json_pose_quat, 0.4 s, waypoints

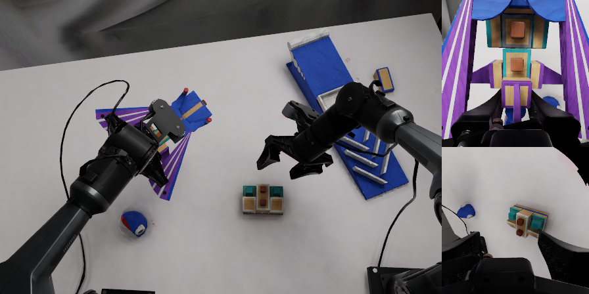R 261 -74 132, -14 61 -78, -11 -79 -60, 84. L 304 204 208, 41 19 -89, -73 -52 -45, 31. Camera -4 -1 843, 42 6 -91, -8 -99 -10
{"right": {"position": [0.261, -0.074, 0.132], "rotation": [0.323, -0.942, 0.027, 0.084], "gripper": 0.084}, "left": {"position": [0.304, 0.204, 0.208], "rotation": [0.186, -0.859, 0.455, -0.140], "gripper": 0.031}}

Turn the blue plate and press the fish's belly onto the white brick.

{"right": {"position": [0.256, -0.073, 0.127], "rotation": [0.311, -0.946, -0.012, 0.092], "gripper": 0.085}, "left": {"rotation": [0.185, -0.860, 0.455, -0.140], "gripper": 0.000}}
